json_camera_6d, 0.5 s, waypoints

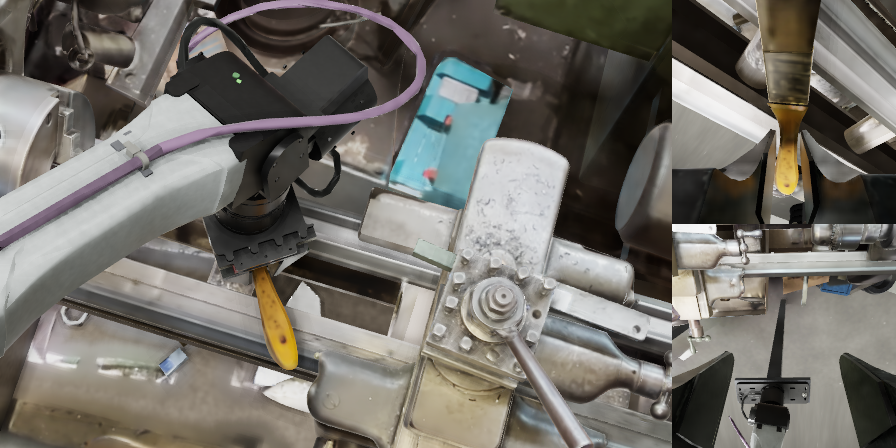R 305 146 457, 13 -10 99, 95 30 -9, 87. L -69 35 784, -13 23 96, 93 -30 20, 19. Camera 785, 1 -35 -94
{"right": {"position": [0.305, 0.146, 0.457], "rotation": [0.292, -0.948, -0.130, 0.948, 0.304, -0.091], "gripper": 0.087}, "left": {"position": [-0.069, 0.035, 0.784], "rotation": [-0.331, -0.927, 0.179, 0.935, -0.296, 0.197], "gripper": 0.019}}

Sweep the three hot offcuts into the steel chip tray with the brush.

{"right": {"position": [0.305, 0.146, 0.457], "rotation": [0.292, -0.948, -0.130, 0.948, 0.304, -0.091], "gripper": 0.087}, "left": {"position": [-0.090, 0.035, 0.777], "rotation": [0.213, -0.969, 0.123, 0.976, 0.218, 0.024], "gripper": 0.000}}
